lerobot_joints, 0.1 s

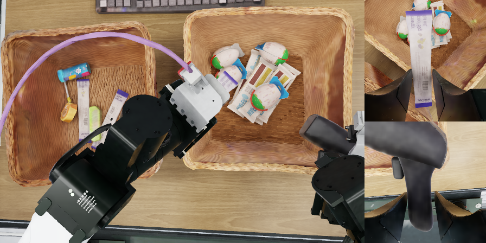R joints 35 72 81 -79 15 37, 205 -192 236, 40 -3 -92, -7 -100 0, 40. L joints -40 88 85 -37 6 6, 323 30 250, 51 -57 -65, -73 -68 2, 29. Camera 286 -11 855, 3 11 -99, 2 -99 -11
{"right_j1.pos": 35.0, "right_j2.pos": 71.8, "right_j3.pos": 81.2, "right_j4.pos": -78.8, "right_j5.pos": 15.0, "right_j6.pos": 37.3, "right_grip.pos": 48, "left_j1.pos": -39.5, "left_j2.pos": 87.8, "left_j3.pos": 84.6, "left_j4.pos": -36.8, "left_j5.pos": 6.5, "left_j6.pos": 5.6, "left_grip.pos": 36}

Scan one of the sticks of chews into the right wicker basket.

{"right_j1.pos": 35.0, "right_j2.pos": 71.8, "right_j3.pos": 81.2, "right_j4.pos": -78.8, "right_j5.pos": 15.0, "right_j6.pos": 37.3, "right_grip.pos": 0, "left_j1.pos": -53.9, "left_j2.pos": 97.2, "left_j3.pos": 96.9, "left_j4.pos": -37.3, "left_j5.pos": -16.9, "left_j6.pos": -11.5, "left_grip.pos": 31}
